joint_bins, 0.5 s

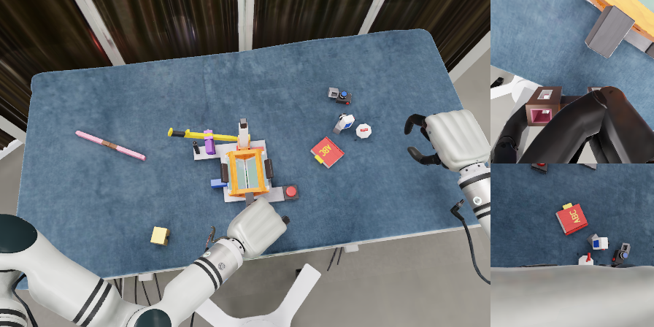R joints 17 -55 4 -111 -74 76 -23, 370 -361 177, 32 46 -83, 91 9 40, 25, tips -17 97 108, -35 119 134, -30 86 77, -42 86 60, -61 81 54. L joints -64 -101 -7 -122 34 67 91, 240 -38 79, -12 -13 -98, 47 -88 6, 81, tips 16 78 130, 33 146 144, 31 83 84, 45 84 67, 61 81 58. Camera 147 10 760, 35 -5 -93, -14 -99 0

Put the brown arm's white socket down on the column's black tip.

128 128 128 128 128 128 128 78 128 128 128 128 128 128 128 128 128 128 128 128 128 128 128 180 153 125 135 210 92 40 86 128 128 128 128 128 128 128 128 128 128 128 128 128 128 128
